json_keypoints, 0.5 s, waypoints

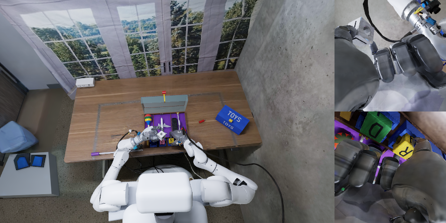R 405 -46 46, -3 20 -98, -100 -5 2, 34, tips -46 -145 242, -43 -188 242, -15 -141 140, 8 -146 132, 23 -149 128. L 344 36 288, -57 -70 44, 71 -68 -16, 33, tips -63 140 232, -63 182 232, -27 144 136, -6 144 133, 13 147 129. Camera -112 -8 1353, 51 0 -86, 0 -100 0
{"right": {"points": [409.0, -70.0, 163.7, 432.1, -44.5, 45.5, 377.7, -47.4, 46.8], "thumb": [-46.0, -145.2, 241.7], "index": [-43.1, -188.4, 242.0], "middle": [-14.6, -140.6, 139.9], "ring": [8.3, -145.9, 132.0], "little": [23.1, -149.1, 128.3]}, "left": {"points": [412.0, 119.5, 235.9, 362.5, 17.9, 284.3, 324.8, 54.0, 292.6], "thumb": [-62.8, 139.8, 232.0], "index": [-63.2, 182.0, 232.2], "middle": [-27.3, 143.9, 136.2], "ring": [-5.5, 143.5, 133.5], "little": [13.2, 146.7, 129.0]}}

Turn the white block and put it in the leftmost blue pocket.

{"right": {"points": [408.8, -70.2, 161.5, 437.5, -44.3, 43.3, 372.0, -47.8, 44.9], "thumb": [-47.5, -142.3, 242.4], "index": [-44.2, -191.7, 242.6]}, "left": {"points": [416.9, 131.2, 234.4, 357.1, 39.8, 285.1, 343.5, 53.6, 290.0], "thumb": [-62.9, 139.8, 232.0], "index": [-63.1, 181.8, 232.2], "ring": [-5.5, 143.6, 133.4], "little": [13.2, 146.7, 128.9]}}
